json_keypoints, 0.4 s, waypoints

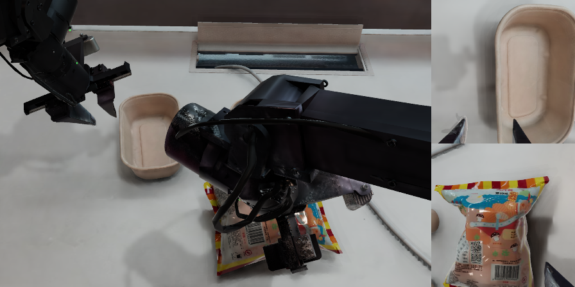R 278 -80 132, 42 -27 -86, -90 -25 -36, 88. L 469 197 99, 25 -27 -93, 17 -93 32, 33. Camera -51 -3 599, 68 2 -73, 3 -100 0
{"right": {"points": [227.3, -47.3, 235.3, 326.5, -66.6, 151.0, 229.5, -93.1, 112.0]}, "left": {"points": [438.4, 229.5, 210.3, 473.2, 172.0, 107.4, 464.0, 221.6, 90.4]}}

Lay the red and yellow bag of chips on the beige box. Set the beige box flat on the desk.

{"right": {"points": [231.8, -44.5, 237.2, 325.9, -69.0, 148.6, 225.8, -87.7, 113.1]}, "left": {"points": [448.3, 226.7, 213.0, 473.9, 169.5, 107.6, 463.9, 216.3, 91.9]}}
